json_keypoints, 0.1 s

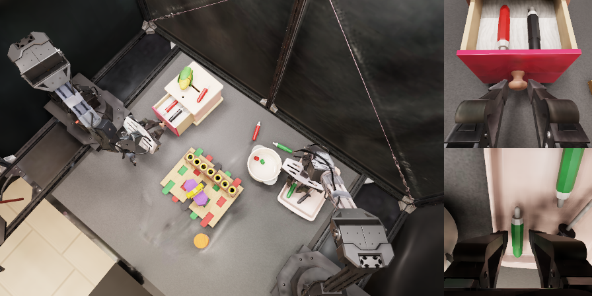R 229 -249 18, -27 -3 -96, 11 -99 0, 24. L 114 249 56, 70 -7 -71, -10 -99 0, 24. Camera -63 -174 1107, 22 18 -96, 61 -79 -1
{"right": {"points": [260.4, -245.8, 133.9, 226.1, -227.6, 18.3, 231.1, -271.1, 18.2]}, "left": {"points": [29.6, 257.3, 140.8, 111.5, 227.1, 55.7, 115.9, 270.5, 55.7]}}

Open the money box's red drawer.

{"right": {"points": [260.2, -245.7, 134.1, 226.0, -227.7, 18.4, 231.0, -270.9, 18.4]}, "left": {"points": [13.7, 260.4, 140.7, 96.7, 241.3, 55.7, 98.9, 261.2, 55.7]}}
